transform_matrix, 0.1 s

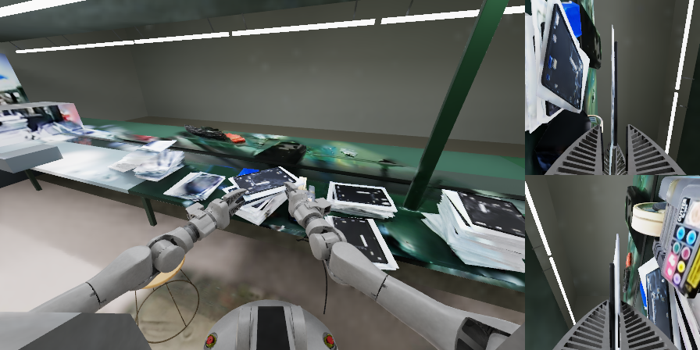R 469 -73 201, 97 25 0, 0 0 -100, 8. L 395 103 201, 83 -56 0, 0 0 100, 28. Base. Camera -243 25 614, 89 0 -45, 0 -100 -1
right matrix: 0.250 -0.001 0.968 0.469 -0.968 -0.001 0.250 -0.073 0.001 -1.000 -0.001 0.201; gripper: 0.008
left matrix: 0.561 -0.004 0.828 0.395 0.828 0.001 -0.561 0.103 0.001 1.000 0.004 0.201; gripper: 0.028
base: 0.000 0.000 0.000

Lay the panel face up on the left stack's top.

right matrix: 0.250 -0.002 0.968 0.469 -0.968 -0.001 0.250 -0.073 0.000 -1.000 -0.002 0.201; gripper: 0.000
left matrix: 0.560 -0.004 0.828 0.397 0.828 0.003 -0.560 0.101 0.000 1.000 0.005 0.202; gripper: 0.025
